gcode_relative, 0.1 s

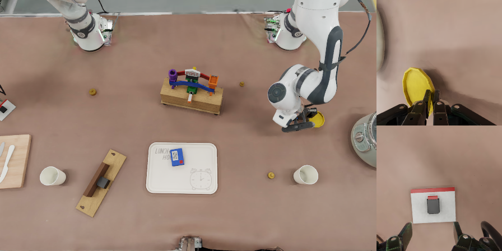R 413 -894 78, 0 0 -100, -81 58 0, 60. L 460 535 32, -1 64 -77, 1 -77 -64, 5. Camera 852 20 1050, -33 -2 -94, -1 100 -2

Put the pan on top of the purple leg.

T1 G91 G1 X0.0 Y0.0 Z0.0 A0.0 B0.0 C0.0 S59.8
T2 G91 G1 X-0.3 Y-1.9 Z7.9 A0.1 B0.0 C-0.2 S0.3
